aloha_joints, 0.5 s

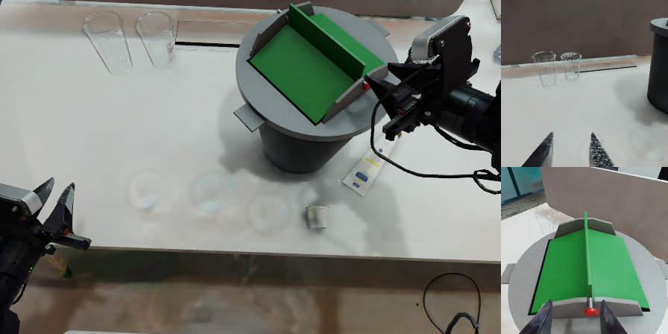R joints 5 82 90 -31 -33 -14, 411 -175 376, 72 61 -34, 65 -76 0, 37. L joints 19 30 26 -6 30 6, 274 303 243, 97 -19 -17, -20 -98 -1, 32. Camera 56 10 793, 44 0 -90, 4 -100 2
[0.328, 0.527, 0.455, -0.106, 0.518, 0.105, 0.36, 0.081, 1.427, 1.579, -0.543, -0.569, -0.241, 0.42]

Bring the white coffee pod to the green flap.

[0.328, 0.527, 0.455, -0.106, 0.518, 0.105, 0.37, 0.202, 1.180, 1.373, -0.641, -0.294, -0.092, 0.63]
